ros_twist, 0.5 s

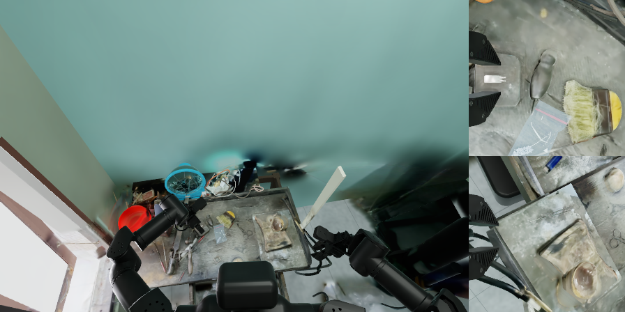R 300 -354 138, 15 31 -94, 91 -42 1, 29. L 489 216 32, 12 -13 -98, -77 -64 -1, 37. Camera -73 12 1274, 66 0 -75, -3 -100 -2

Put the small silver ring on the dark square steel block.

right_twist: {linear: {x: 0.000, y: 0.000, z: 0.000}, angular: {x: 0.00, y: 0.00, z: 0.00}}
right_gripper: {position: 0.030}
left_twist: {linear: {x: -0.006, y: 0.008, z: 0.056}, angular: {x: 0.00, y: 0.00, z: 0.01}}
left_gripper: {position: 0.038}
